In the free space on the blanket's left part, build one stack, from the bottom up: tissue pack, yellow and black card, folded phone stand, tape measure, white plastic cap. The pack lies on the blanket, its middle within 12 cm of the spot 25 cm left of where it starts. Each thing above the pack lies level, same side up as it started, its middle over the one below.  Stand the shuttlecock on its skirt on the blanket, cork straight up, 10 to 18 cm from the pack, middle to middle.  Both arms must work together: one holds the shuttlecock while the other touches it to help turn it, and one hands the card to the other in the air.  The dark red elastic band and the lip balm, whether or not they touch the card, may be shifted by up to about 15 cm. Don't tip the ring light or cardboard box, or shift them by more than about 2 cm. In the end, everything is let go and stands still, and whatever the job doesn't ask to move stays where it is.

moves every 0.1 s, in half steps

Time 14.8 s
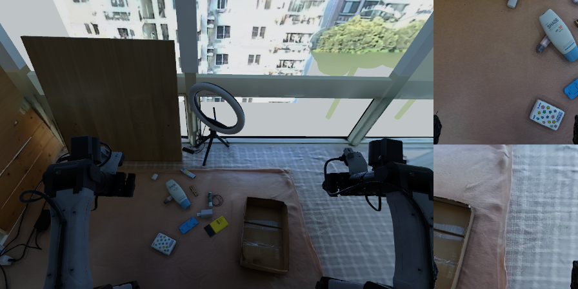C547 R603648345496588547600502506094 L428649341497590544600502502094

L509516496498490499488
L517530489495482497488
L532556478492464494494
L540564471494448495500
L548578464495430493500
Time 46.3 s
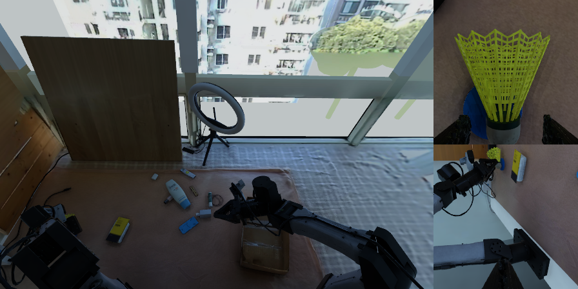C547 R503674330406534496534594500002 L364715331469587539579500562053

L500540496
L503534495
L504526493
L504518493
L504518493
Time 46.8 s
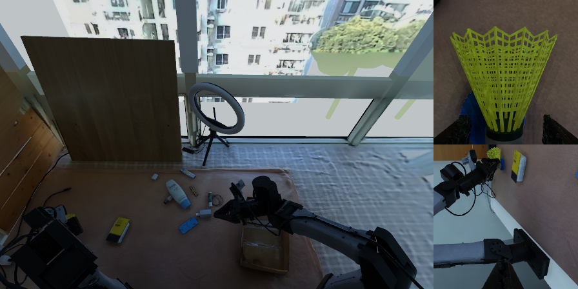C547 R503674330406534496534594500002 L364717331468586539579501562053

L506518492497496496500
L507520490497496496500
L506518492497496496500
L504512493
L499504497
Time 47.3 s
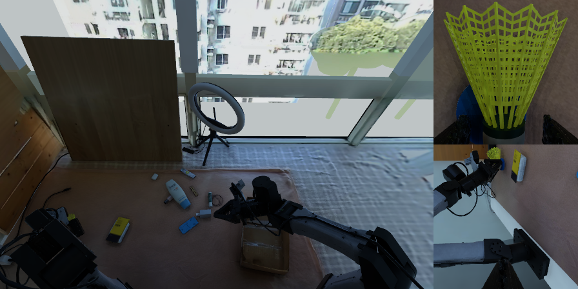C547 R503674330406534496534594500002 L364719330469587538577500563053

hold
hold
hold
hold
L501500498498500499469
L500500500500500500469
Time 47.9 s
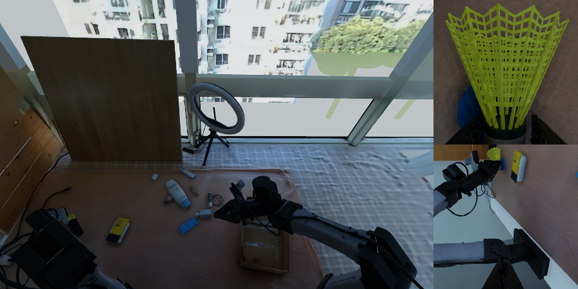C547 R503674330406534496534594500002 L364719330469587538577500563031

L500500500500500500485
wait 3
R494500503 L500480500500504500506
R487500504 L502460501500510500500
R477498509 L504424500498518499500
R468490513 L506388501500528500500
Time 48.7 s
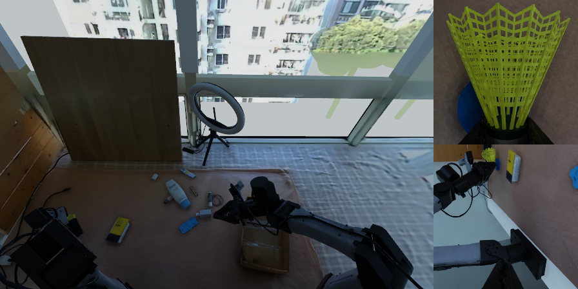C547 R503678331407536496537593497002 L365717330471589536579500561025

R456480515 L531370510504536502500
R445468519505500507500 L561370509505542503500
R436464523507502508500 L614406510503546499500
R432464526509502509500 L651434514500550496500
R424462528511502510500 L679454519500552496500
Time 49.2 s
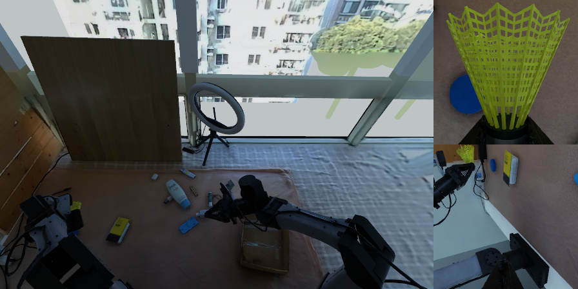C547 R494680333408539494539592495002 L378698333477587544590503543025

R420462532510502512500 L690470512499552493500
R415460532510502512500 L686476507499548493500
R415460532510502512500 L678474505501546494500
R419460530510502512500 L675474506500542496500
R423460527510502512500 L671476501498538495500
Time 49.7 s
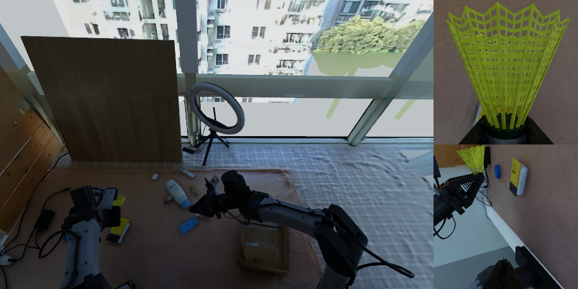C547 R481680337408538494539592496002 L415694339494587550600502507025

R431464525508504511500 L663478500496532495500
R436464523508502511500 L654480495495528497500
R441466521506502510500 L633482493495522497500
R447466520507502508500 L611478495498516499500
R454468514505502507500 L578474498500508500500
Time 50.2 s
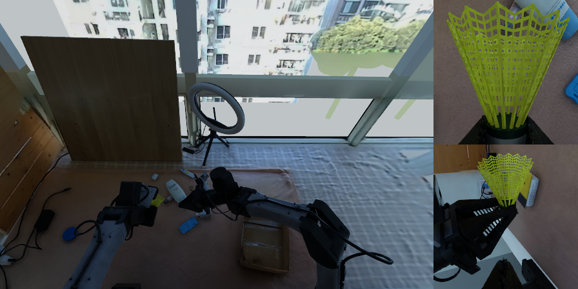C547 R471679341407537495537593498002 L447693341509588546598500481025

R459472510503502506500 L559470504502506501500
R470478505 L530468507
R480482503 L510472507
R486482502 L497476505504494500500
R486480502 L496478503
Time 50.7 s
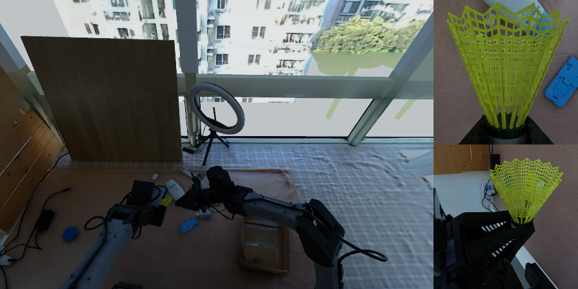C547 R468678342407536496536593498002 L453692341510588546598500479025

R486480502 L496478503
R486480502 L498478504
R488482501 L498478504
R491490500 L499482502
R496496500 L500488500
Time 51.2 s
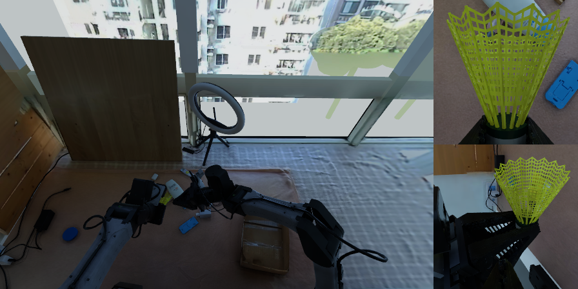C547 R467676342406535496535594499002 L453690341509588547598500480025

L499492497
L500494500
L500496500
hold
hold
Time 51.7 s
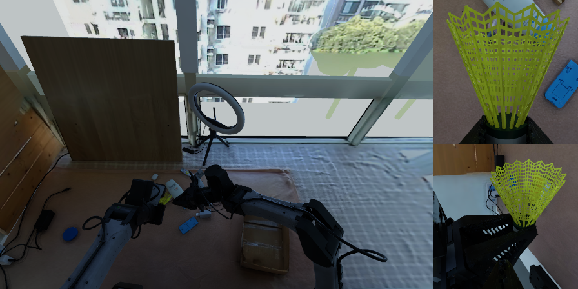C547 R467676342406535496535594499002 L452689341509587548598500480025

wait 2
R478500507
R460500513
R433504521
R419512525
R439526534
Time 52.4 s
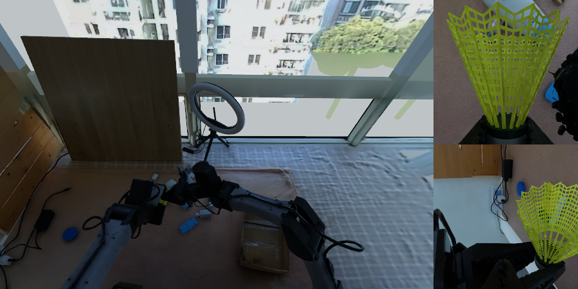C547 R454675346405532496532595501002 L452689341509587548598500480025

R467540541497502494500
R499556545497502494500
R512560549
R517568545
R519580546
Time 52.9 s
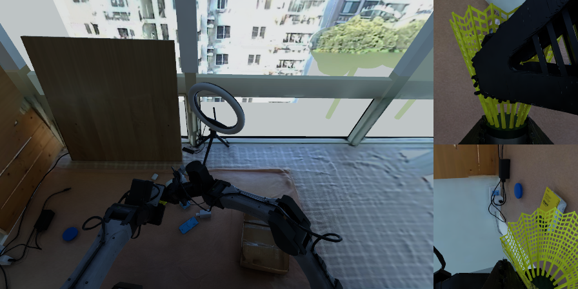C547 R450680348405532492532595501002 L452689341508588547598501481025

R520598544500506496500
R523614539500508491500 L506498501
R526610536498510487500 L508500502
R528602533496510487500 L508498502
R529590531495510484500 L509498505
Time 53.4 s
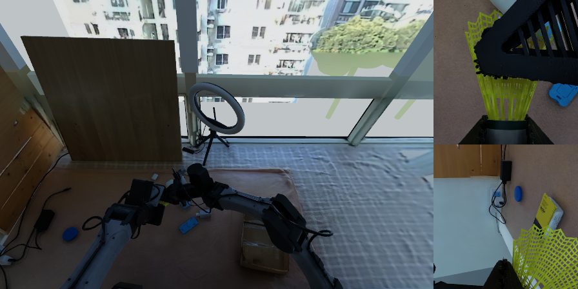C547 R449684350404528492528596503002 L452690341508588547598502481025

R527582526495510484500 L507498504
R526576523494510486500 L504498505
R526576523494508486500 L502498505
R525572522494508486500 L500498504
R522566518492508485500 L497498505
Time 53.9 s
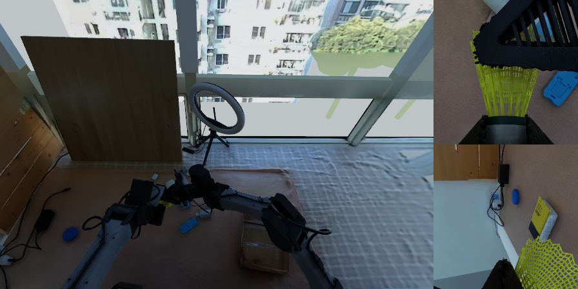C547 R450686352404528494528596503002 L453690340510588547598500480025

R519562515492506485500 L497498505
R516556508494504486500 L495498504
R514550503494504486500 L495498504
R512546499493502487500 L495498504
R508538493494500490500 L497498505
